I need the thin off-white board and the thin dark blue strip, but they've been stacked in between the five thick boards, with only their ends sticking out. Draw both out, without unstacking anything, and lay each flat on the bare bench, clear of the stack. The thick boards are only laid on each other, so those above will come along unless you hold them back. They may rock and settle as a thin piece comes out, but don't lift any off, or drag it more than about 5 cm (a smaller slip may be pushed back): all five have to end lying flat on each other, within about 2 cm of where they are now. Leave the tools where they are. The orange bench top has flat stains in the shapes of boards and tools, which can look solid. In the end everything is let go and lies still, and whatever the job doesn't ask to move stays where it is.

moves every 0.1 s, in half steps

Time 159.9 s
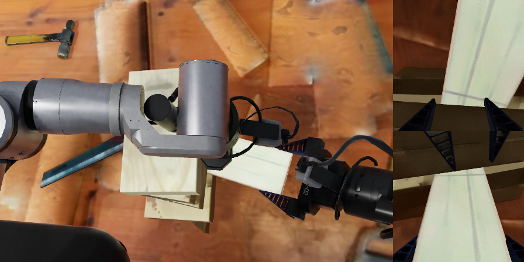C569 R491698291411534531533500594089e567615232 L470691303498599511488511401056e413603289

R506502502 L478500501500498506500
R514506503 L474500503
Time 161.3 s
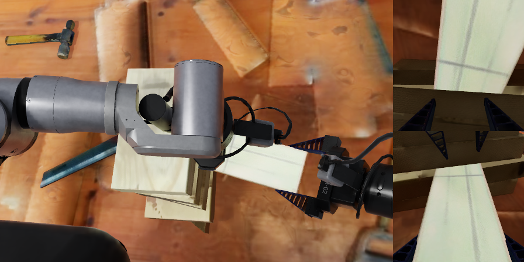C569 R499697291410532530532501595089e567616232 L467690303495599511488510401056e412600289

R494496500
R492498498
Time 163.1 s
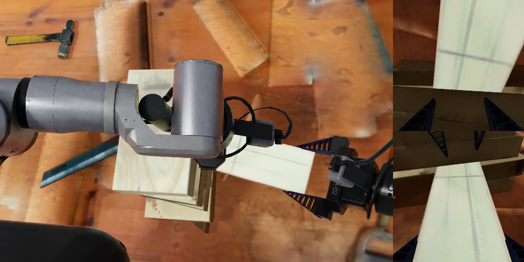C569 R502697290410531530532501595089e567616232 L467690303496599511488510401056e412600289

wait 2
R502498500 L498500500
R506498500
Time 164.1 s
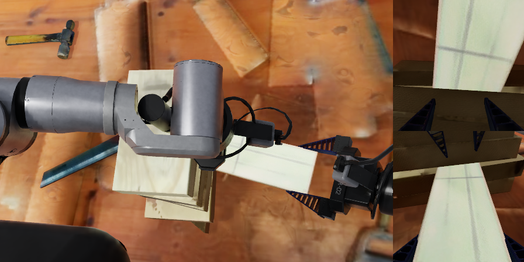C569 R504697290409530529531501595089e567616232 L467690303496599511488510401056e412600289

R530510503500504494490 L496502502
R532510504500504494490 L496502500
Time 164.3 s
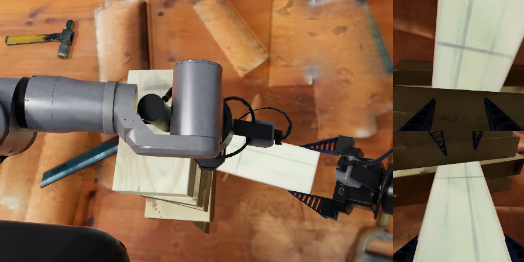C569 R505697290409531530531501595089e567616232 L467690303496599511488510401056e412600289

R532510504500504492490 L496502500
R532510504500504492490 L496502502
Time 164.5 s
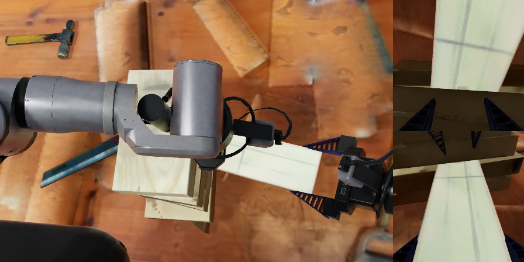C569 R506697290410531530532501595089e567616232 L467690303496599511488510401056e412600289

R536510504500504492490 L496502502
R538510504500504494490 L496502500
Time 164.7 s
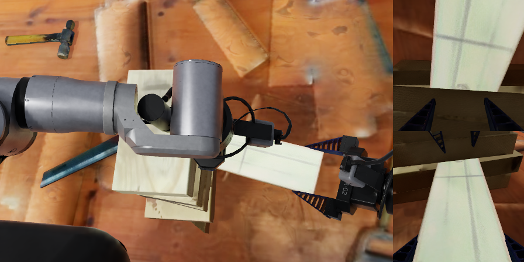C569 R507697290410531530532501595089e567616232 L467690303496599511488510401056e412600289

R500500500500500500490 L500500500
R500500500
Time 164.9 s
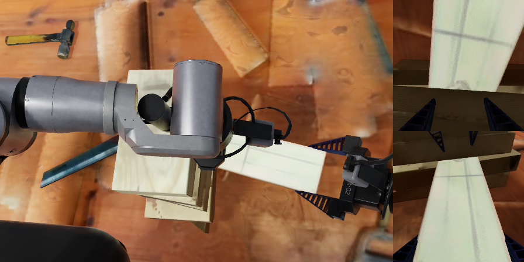C569 R508697290410532530532501595089e567616232 L467690303496599511488511401056e412600289

R500498500
R492498500
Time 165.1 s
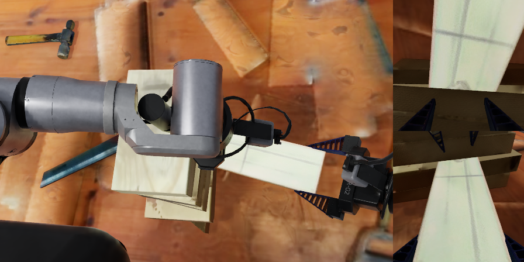C569 R508697290410532530532501595089e567616232 L467690303496599511488511401056e412600289

R492498500
R492498500
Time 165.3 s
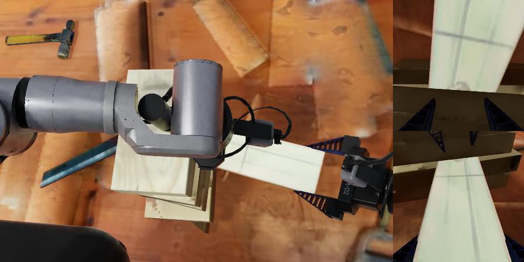C569 R507697290410532530532501595089e567616232 L467690303496599511488510401056e412600289

R496498500
R498500500 L500502500
R502502502500500498490
R506504502
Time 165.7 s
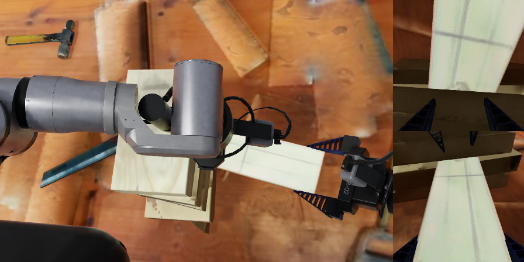C569 R507697290410532530532501595089e567616232 L467690303495599511488510401056e412600289

R510506502500502496490
R514508503
R520508503
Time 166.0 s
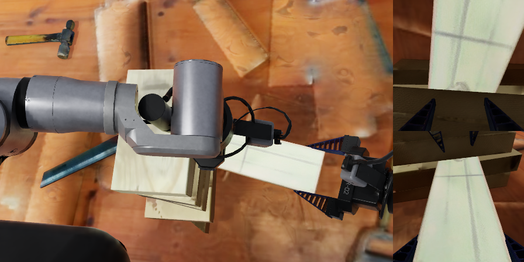C569 R508697290410532530532501595089e567616232 L467690303496599511488510401056e412600289

R528508503500504494490
R532508500500504494490
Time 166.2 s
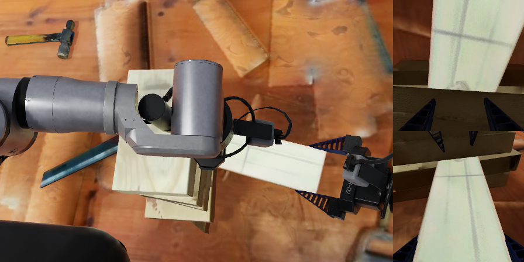C569 R508697290410532530532501595089e567616232 L467690303496599511488510401056e412600289

R538506500500504494490
R542508502500502494490
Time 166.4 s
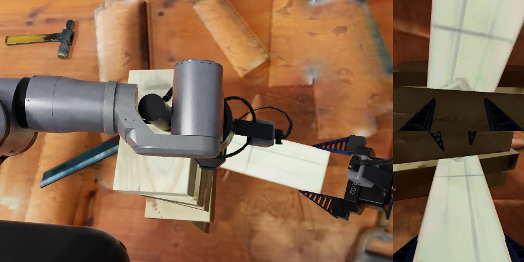C569 R511697290410532530532501595089e567616232 L468690303497599511488511401056e412600289

R542508502 L494502500
R542508502 L496502500
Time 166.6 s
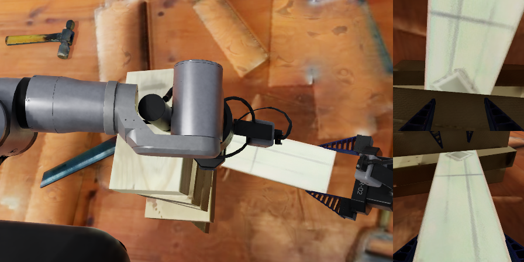C569 R514697290410532530532501595089e567616232 L467690303496599511488510401056e412600289

R544506500
R544506498
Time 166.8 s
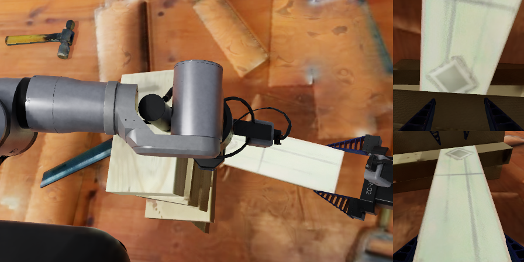C569 R518697290411533530532501595089e567617232 L467691303496599511488510401056e412600289

R542504498
R544504496
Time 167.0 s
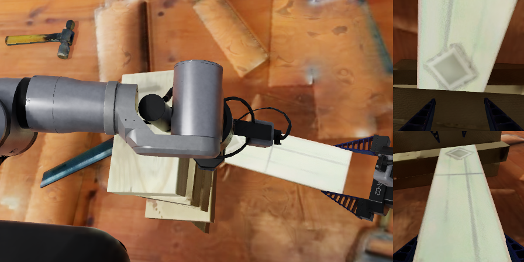C569 R521697290411533530532501595089e567617232 L467691303496599511488510401056e412600289

R546502496
R550502496
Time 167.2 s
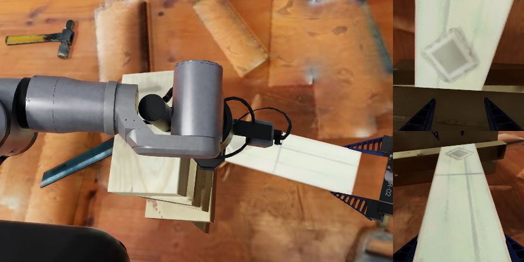C569 R525697289411533530532501595089e567618232 L467691303496599511488510401056e412600289

R550502496
R540502496 L512496497500500494500
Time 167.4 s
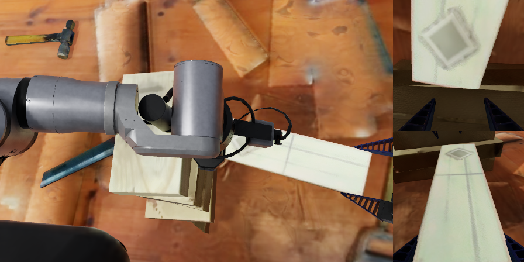C569 R530697288411534531533501595089e566620233 L467691303496599511488510401056e412600289

R530502497 L524494497500500490500
R512498499 L518496499500500492500
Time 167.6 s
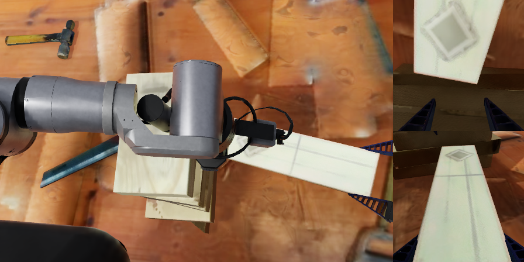C569 R532698288411535531533500594089e566620233 L469690303499599511488511401056e411600289

R504500500 L510498500
L504498500
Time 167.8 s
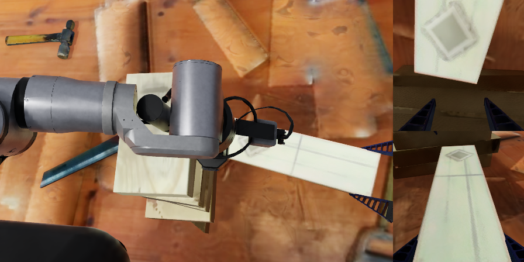C569 R533698288411535531533500594089e566620233 L469690303500599511488511401056e411601289

L504498500
L504498500
L506498498
L506498498
hold
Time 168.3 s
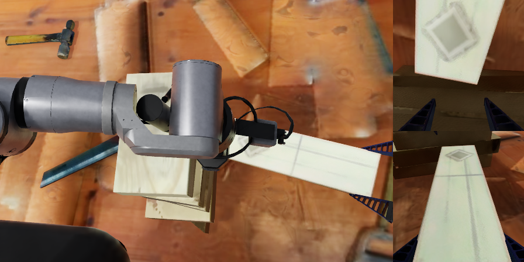C569 R533698288411535531533501594089e566620233 L470690303500599511489511401056e411601289

hold
hold
hold
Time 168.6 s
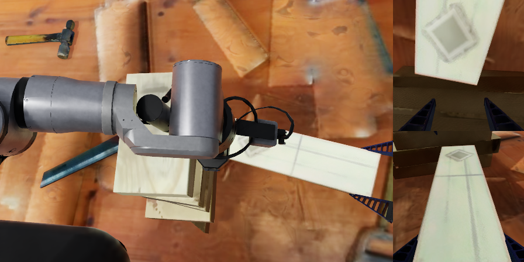C569 R533698288411535531533500594089e566620232 L470690303500599511489511401056e411600289

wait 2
R510500500502514502490 L502482500500502498500
R520502499502526502490 L502464500498502496500
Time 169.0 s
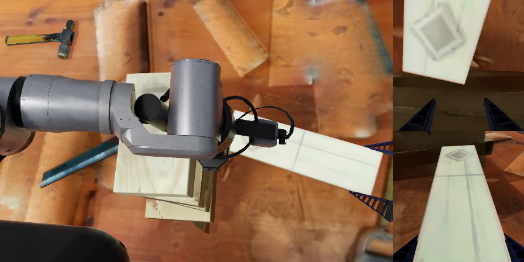C569 R534697289414533538540499592089e567619230 L470688303501599510488510401056e410599289

R528516491498540500490 L502430502498500490500
R526526495498554502490 L504404502499500484500e458434496
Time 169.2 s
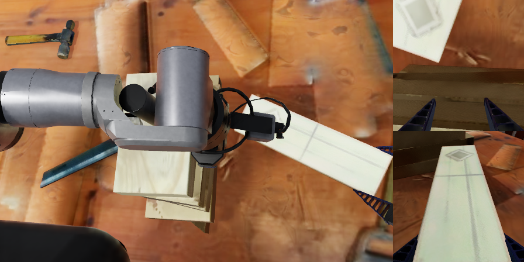C569 R538699289422533553555498583089e568617226 L471679302506599509489510401056e406595289

R516554489496544502490 L494394502499502478500e436432495
R504574490498532502490 L482398505497504476500
